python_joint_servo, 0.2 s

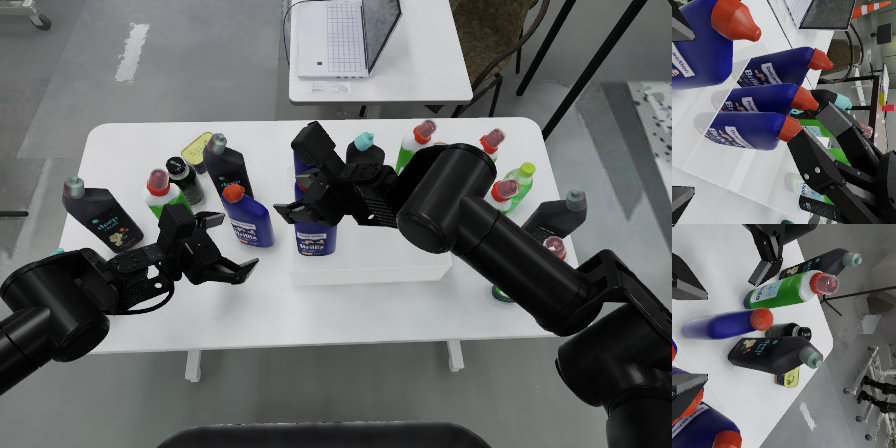R joints -50 -27 54 -100 -51 56 7, 530 48 242, 40 67 -62, 86 -52 -1, 63. L joints -26 62 -52 -109 51 15 -10, 480 136 175, 54 -70 -47, -80 -60 -1, 107. Camera 146 -7 851, 47 -3 -88, -2 -100 2
right.servo_j([-0.870, -0.479, 0.938, -1.738, -0.897, 0.970, 0.131])
right.gripper.move(0.063)
left.servo_j([-0.446, 1.076, -0.913, -1.902, 0.892, 0.266, -0.172])
left.gripper.move(0.107)

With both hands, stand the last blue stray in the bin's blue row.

right.servo_j([-0.971, -0.420, 1.020, -1.617, -0.825, 0.951, 0.273])
left.servo_j([-0.339, 1.039, -0.912, -1.831, 0.879, 0.107, -0.068])
